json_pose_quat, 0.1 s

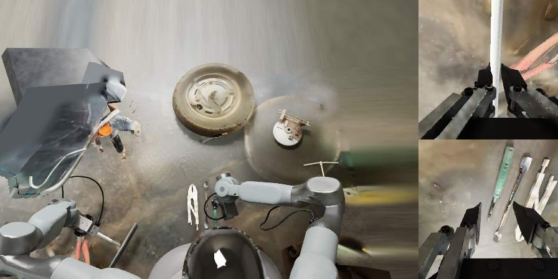R 329 -35 126, -4 7 -100, -26 96 8, 40. L 241 538 107, -11 -4 -99, -88 46 8, 13. Camera 70 24 1612, 37 -1 -93, -3 -100 0
{"right": {"position": [0.329, -0.035, 0.126], "rotation": [0.015, 0.132, -0.990, -0.036], "gripper": 0.040}, "left": {"position": [0.241, 0.538, 0.107], "rotation": [0.057, 0.518, -0.853, -0.014], "gripper": 0.013}}

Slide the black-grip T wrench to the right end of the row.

{"right": {"position": [0.331, -0.037, 0.130], "rotation": [0.005, 0.158, -0.987, -0.040]}, "left": {"position": [0.263, 0.505, 0.106], "rotation": [0.055, 0.574, -0.817, -0.012], "gripper": 0.000}}
